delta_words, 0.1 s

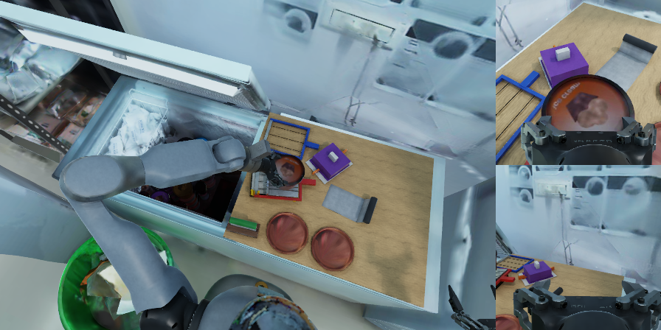R 563 756 10, 0 27 96, 100 -2 0, 103. L 140 915 389, 66 74 13, 19 0 -98, 91. Camera 1068, 0 91 42, 100 0 0

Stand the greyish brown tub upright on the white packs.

L right 2 up 4 away 2 tipright 1 close 40
